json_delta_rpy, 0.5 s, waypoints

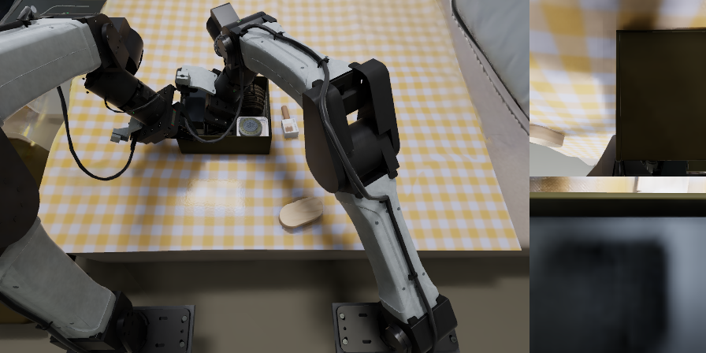R 438 118 32, -3 54 -84, 100 1 -3, 91. L 347 138 84, -4 -53 -84, 100 2 -6, 2. Camera 48 0 551, 41 -1 -91, -2 -100 0

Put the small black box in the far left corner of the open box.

{"right": {"position": {"x": 0.3, "y": -3.5, "z": 1.3}, "rotation": {"roll": 0.2, "pitch": 0.4, "yaw": 0.0}, "grip": 1.00}, "left": {"position": {"x": -0.6, "y": 0.0, "z": 0.1}, "rotation": {"roll": 0.1, "pitch": 0.3, "yaw": 0.2}, "grip": 0.00}}
